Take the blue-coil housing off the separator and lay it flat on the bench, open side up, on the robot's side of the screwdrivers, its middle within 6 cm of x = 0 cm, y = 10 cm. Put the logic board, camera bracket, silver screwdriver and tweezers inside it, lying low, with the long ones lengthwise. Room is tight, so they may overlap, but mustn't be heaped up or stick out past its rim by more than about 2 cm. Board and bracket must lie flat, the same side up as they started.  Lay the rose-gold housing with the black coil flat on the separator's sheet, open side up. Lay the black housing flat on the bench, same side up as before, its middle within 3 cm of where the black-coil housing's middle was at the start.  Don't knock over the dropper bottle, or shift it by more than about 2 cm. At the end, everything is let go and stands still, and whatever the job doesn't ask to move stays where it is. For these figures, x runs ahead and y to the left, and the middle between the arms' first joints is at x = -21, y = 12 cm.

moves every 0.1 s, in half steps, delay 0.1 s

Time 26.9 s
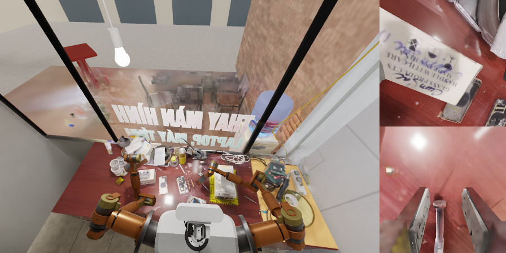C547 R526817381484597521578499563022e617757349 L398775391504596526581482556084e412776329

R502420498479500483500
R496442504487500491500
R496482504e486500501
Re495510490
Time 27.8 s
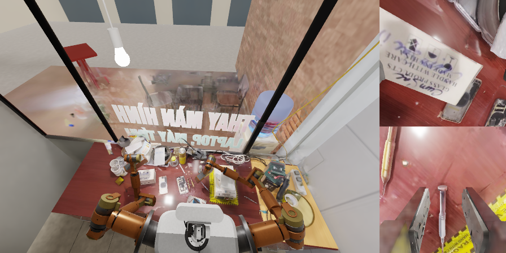C547 R527808380492599511578500562022e610754351 L398775391504596526581482556084e412776329

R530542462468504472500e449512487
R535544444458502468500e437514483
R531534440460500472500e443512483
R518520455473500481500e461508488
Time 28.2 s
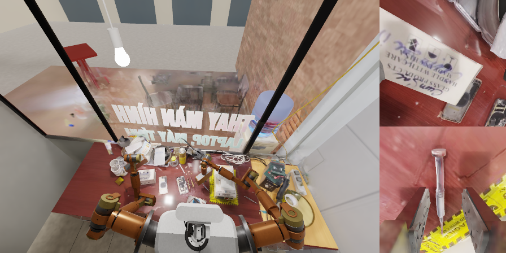C547 R534816370514598483579499561022e601756349 L398775391504596526581482556084e412776329

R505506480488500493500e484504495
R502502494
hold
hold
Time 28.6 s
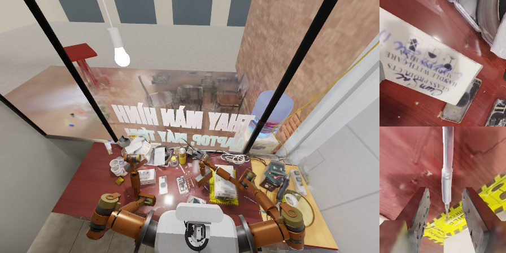C547 R534817368516597480579500561022e598757348 L398775391504596526581482556084e412776329

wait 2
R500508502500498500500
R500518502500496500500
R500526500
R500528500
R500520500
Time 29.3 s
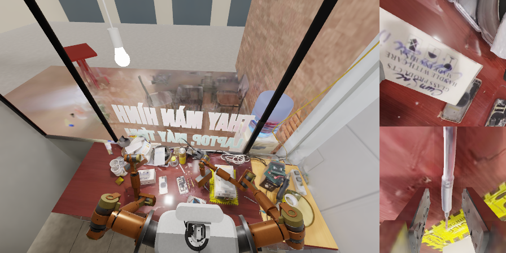C547 R534821368516597480578500562022e598758347 L398775391504596526581482556084e412776329

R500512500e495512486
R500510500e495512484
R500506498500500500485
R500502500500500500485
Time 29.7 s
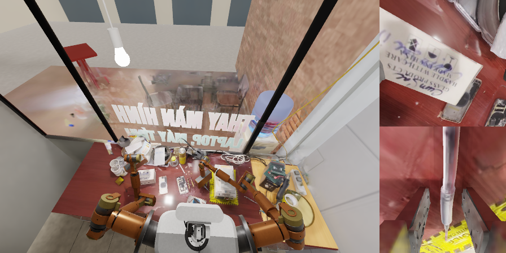C547 R535824368516597480578500562012e597759345 L398775391504596526581482556084e412776329

hold
hold
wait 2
R489468485500492500500
R480436471500486500500
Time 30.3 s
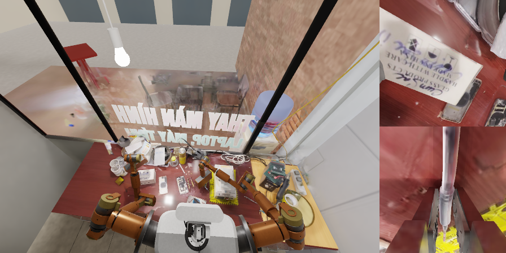C547 R535822367518596479577500564009e596759345 L398775391504596526581482556084e412776329

R465434454500478502500
R457444444500472500500
R472470463500482500500
R491490490
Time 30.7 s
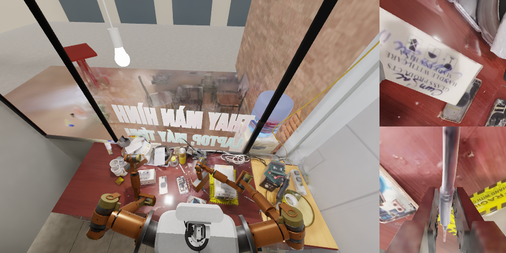C547 R526810357519597482566501575009e592758346 L398775391504596526581482556084e412776329

hold
hold
hold
R472506471500486500500e480500495
R421518406500454500500e433494486
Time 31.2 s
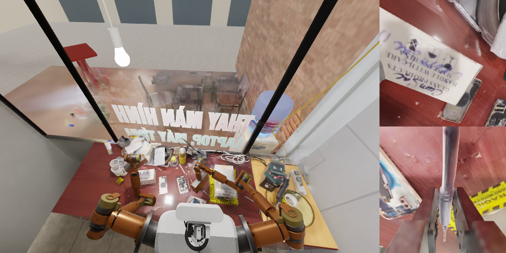C547 R526811356521596483564500577009e587757345 L398775391504596526581482556084e412776329

R394526357500430502500e403490475
R419522376500442500500e419490476
R467510444500474500500e461494488
R491500490
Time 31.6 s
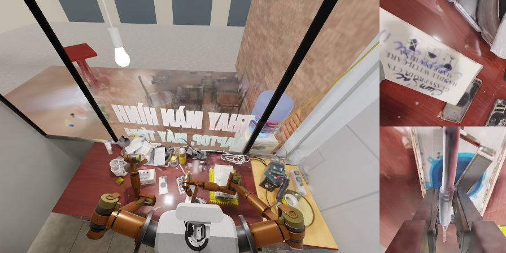C547 R510815333524597491531501595009e575756342 L398775391504596526581482556084e412776329

hold
hold
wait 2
R500512500
R498524498
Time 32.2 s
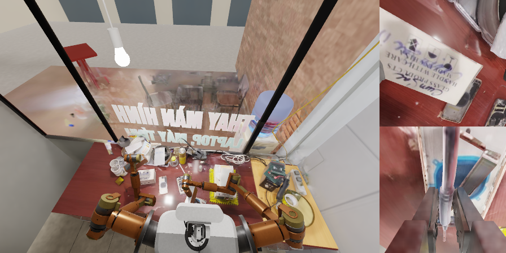C547 R509816334524597491531501595009e575757340 L398775391504596526581482556084e412776329

R498528498e498526468
R500528500e498530462
R500520496
R500512496
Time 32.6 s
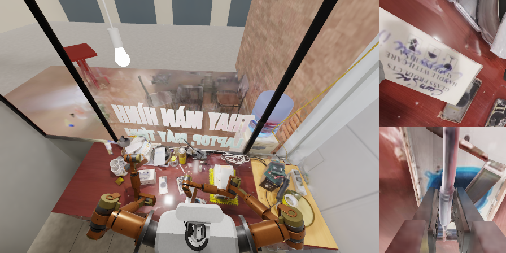C547 R510822334525596491531501595009e575760337 L398775391504596526581482556084e412776329

R500510498
R500506500500500500508e497512484
R500502500500500500508e497510484
hold
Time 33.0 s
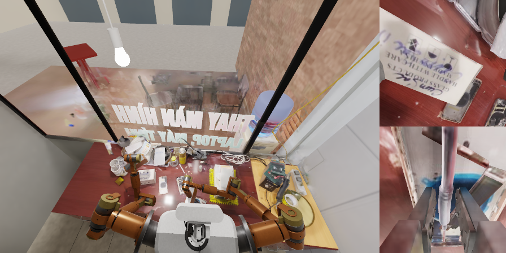C547 R510822335524597492531500595017e575761335 L398775391504596526581482556084e412776329

hold
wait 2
R520464501
R538430502500502500500
R562430507502504500506
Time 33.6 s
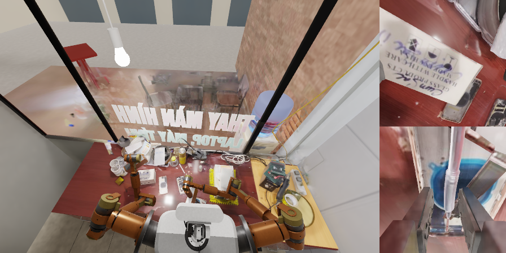C547 R515814334525597491531501595018e580762336 L398775391504596526581482556084e412776329

R579440508502504500506
R587444507500506500500
R587444507
R587444507500504500500
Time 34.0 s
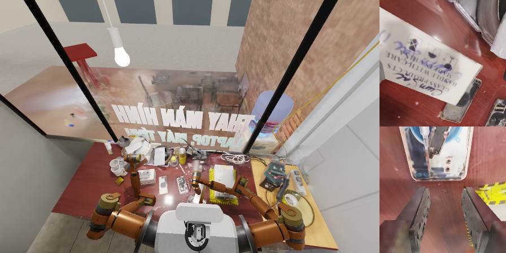C547 R530802335524597491534500594022e590762340 L398775391504596526581482556084e412776329

R584444506500506500500
R584444506500506500500
R587444507500506500500
R587444507
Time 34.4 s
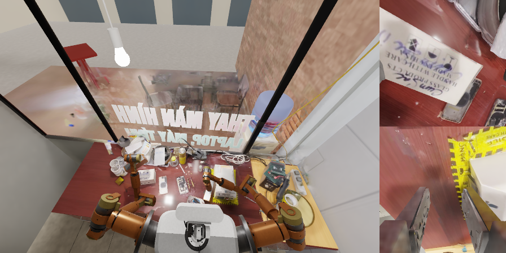C547 R548790336524597490537501593022e602763342 L398775391504596526581482556084e412776329

R584444506500504500500
R584444506500506500500
R586442505e557478523
R587442507500504500500e562470529
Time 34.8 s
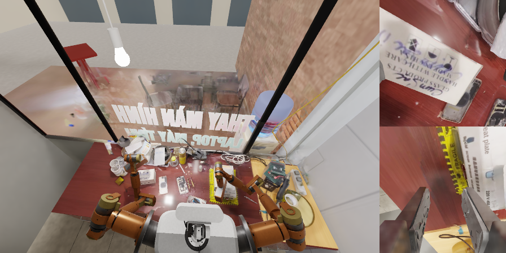C547 R566779336523597488540502591022e612761344 L398775391504596526581482556084e412776329

R550466505e541476522 Le500500500
R514492503e521482517 Le500500500
Re513482517 Le500500500
Re513480519 Le500500500
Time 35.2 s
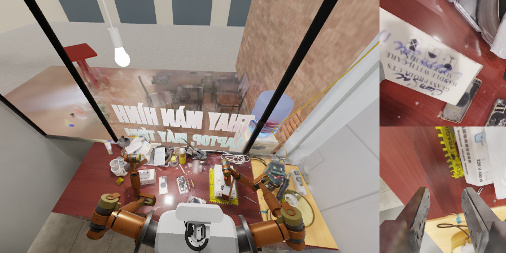C547 R572774337523597488541502591022e620757348 L398775391504596526581482556084e412776329

R536476502502502500500
R536476502
R514492501
Re507490510
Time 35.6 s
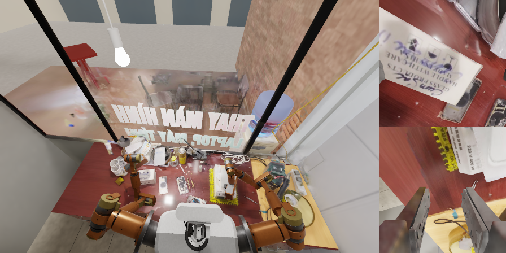C547 R577771338523597489542500591022e623754350 L398775391504596526581482556084e412776329

hold
hold
hold
hold
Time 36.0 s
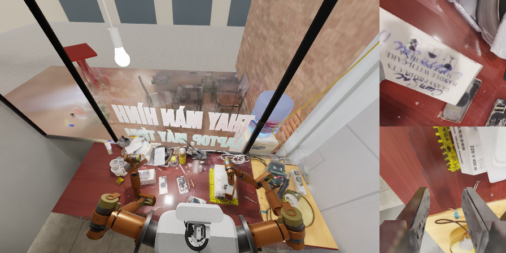C547 R577771338523597489542501591022e628755348 L398775391504596526581482556084e412776329

R516508503498504500500e524502493
R561528509496508502500e582512464
R613546512496510504500e644516430
R649550508500512500500e673508405
R648540502502510496500e657492404
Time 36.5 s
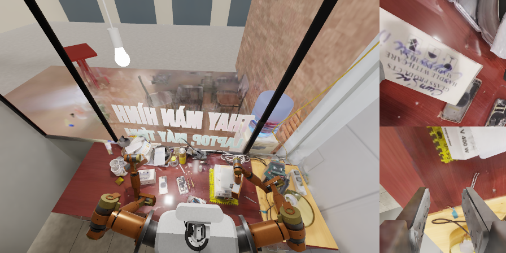C547 R601780340521597486548502588022e648755338 L398775391504596526581482556084e412776329

R606524498502506494500e604488430
R548508497e544492470
R508502500
hold
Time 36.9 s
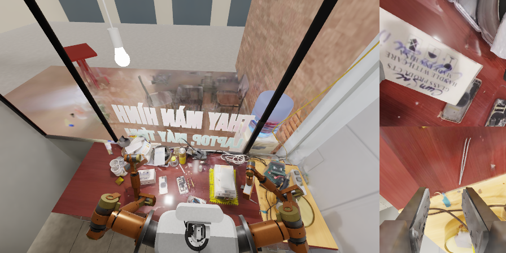C547 R611782339523596486550501587022e663755328 L398775391504596526581482556084e412776329

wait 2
R502514500500500502500e511500487
R512554503498504504500e538500458
R532598506496508504500e564498426
R562630505498508502500e581492404
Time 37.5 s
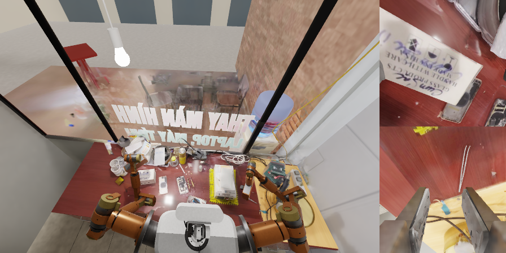C547 R614796341519597485552503585022e671753318 L398775391504596526581482556084e412776329

R588636501e583482397
R596618497502502494500e567478412
R574576494502500492500e541482444
R532530494e517492477
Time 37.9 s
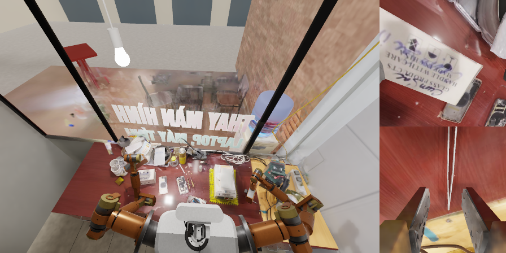C547 R630816340523596485553501585022e681751305 L398775391504596526581482556084e412776329

R506506498
hold
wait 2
R502512502
R504524504
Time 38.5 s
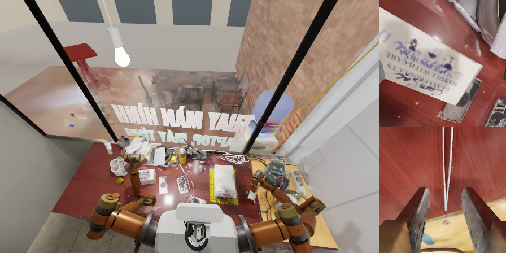C547 R630817341522596486553500585022e683751303 L398775391504596526581482556084e412776329

R502516502
R500516500
R500524500
R500520500
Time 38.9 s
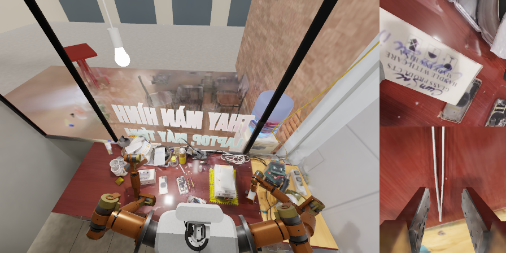C547 R631821342522597486553500585022e682751303 L398775391504596526581482556084e412776329

R500512500
R500510500
R500506500500500500483
R500502500500500500483
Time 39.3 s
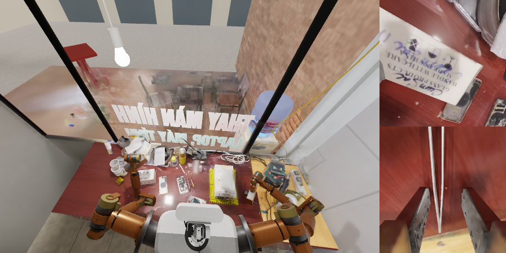C547 R631823342522597486553500585009e682752302 L398775391504596526581482556084e412776329

hold
hold
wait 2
R490458501500498500506
R480416499
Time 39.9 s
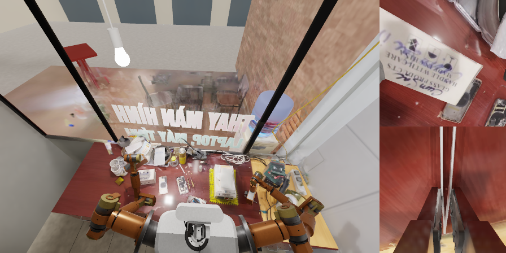C547 R630821340523596485552501585005e681752304 L398775391504596526581482556084e412776329

R468402500500496502500
R460404502
R456406502502496500500
R454406502502494500500
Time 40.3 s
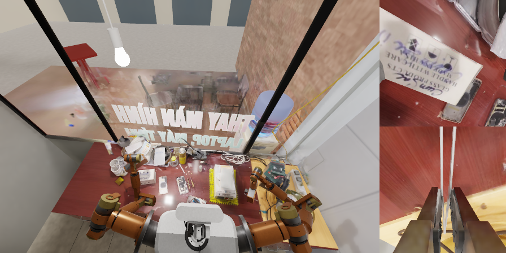C547 R623801341523596486550501586005e677752313 L398775391504596526581482556084e412776329

R454406502
R454404502500496500500
R454404502500494500500
R454406502500494502500
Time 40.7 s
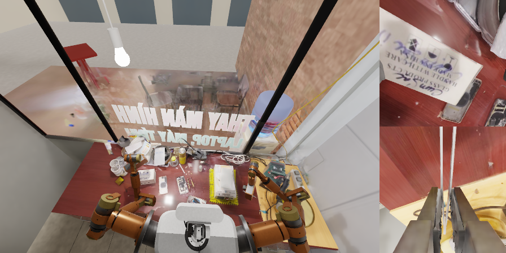C547 R612778341523596486548501588005e662753329 L398775391504596526581482556084e412776329

R454406500500494502500
R472446501e461476558 Le500500500
R490486503e512466531 Le500500500
R486458501502498498500
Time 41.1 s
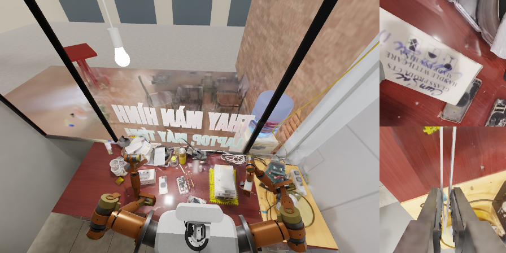C547 R607769341523597487545501589005e652751341 L398775391504596526581482556084e412776329

R482458501e470478544 Le500500500
R488486503e505470526 Le500500500
Re525474511 Le500500500
Re521476509 Le500500500
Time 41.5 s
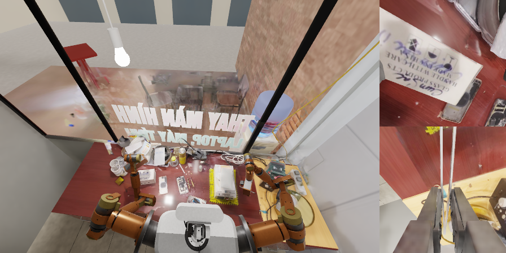C547 R605764341523596487545501590005e651746346 L398775391504596526581482556084e412776329

Re521476509 Le500500500
R482458501
R482460499e476466541 Le500500500
R488486501e513458525 Le500500500
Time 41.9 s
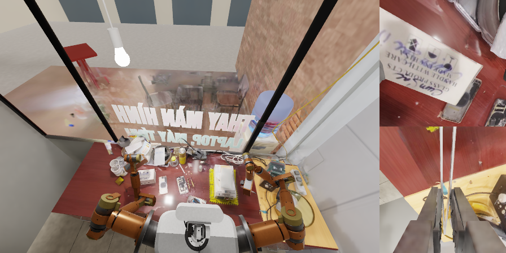C547 R602759341523597488544500590005e652741350 L398775391504596526581482556084e412776329

Re531462512 Le500500500
Re527466511 Le500500500
R484460499500498500500
R484460499
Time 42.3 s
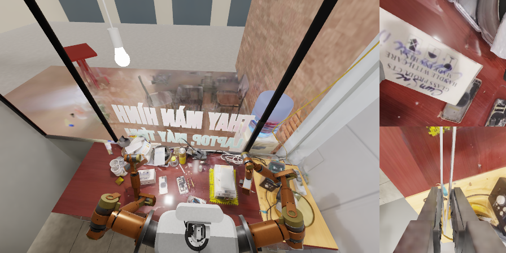C547 R601755341523597489544500590005e651736355 L398775391504596526581482556084e412776329

R490484501
hold
hold
hold
R486506499496500502500e500496502
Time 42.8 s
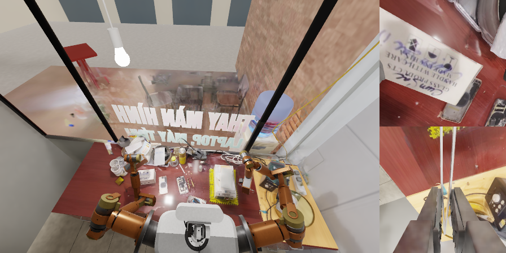C547 R600754341523597489543500590005e646735357 L398775391504596526581482556084e412776329

R448522505492500506500e472512505
R400546509486502509500e438530507
R356570510484502509500e406542509
R326592509484500509500e380548504
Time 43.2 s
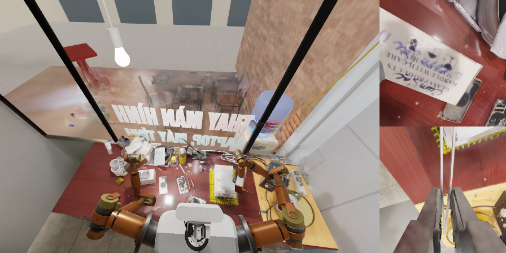C547 R577765344517596480544511589005e632741358 L398775391504596526581482556084e412776329

R310612504488498507500e363552493
R308630496496496500500e355550482
R317642486502492496500e352544472
R339642481510488493500e360536461
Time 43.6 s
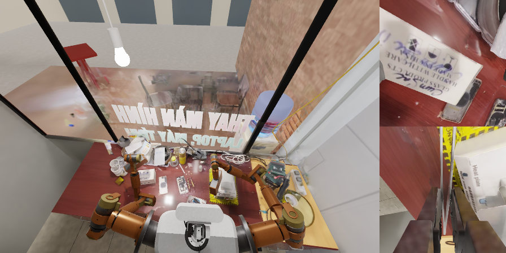C547 R542789344517596477542514590005e608750355 L398775391504596526581482556084e412776329

R367630481516486493500e376528457
R395610482516484493500e396520457
R427582486514486493500e422512466
R458548492510492495500e455504478
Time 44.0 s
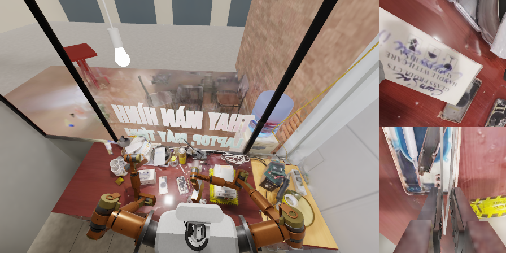C547 R519812340524597490532502595005e586755347 L398775391504596526581482556084e412776329

R484518499e484500495
R498504504
R502502504
R500502504
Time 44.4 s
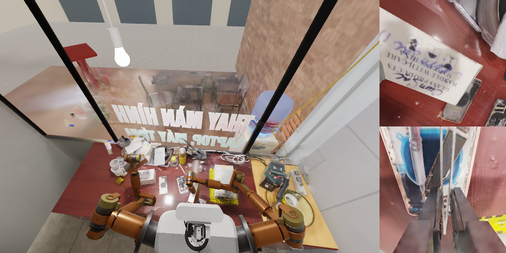C547 R517814339525596491531501595005e582756345 L398775391504596526581482556084e412776329

R500502504
R502502504
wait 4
R500512498
R498524498
